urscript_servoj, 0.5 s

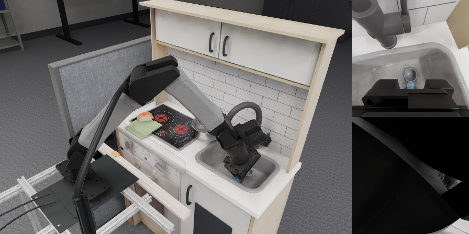R joints -43 133 85 -13 -18 -26, 384 -308 15, 55 -9 -83, -19 -98 -2, 17. Camera -245 -619 682, 61 58 -54, 69 -73 0
servoj([-0.7438, 2.3206, 1.4813, -0.2254, -0.3089, -0.4621])
rq_move(198)

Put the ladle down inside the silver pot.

servoj([-0.7616, 1.8455, 1.1354, -0.2537, -0.2118, -0.3079])
rq_move(255)
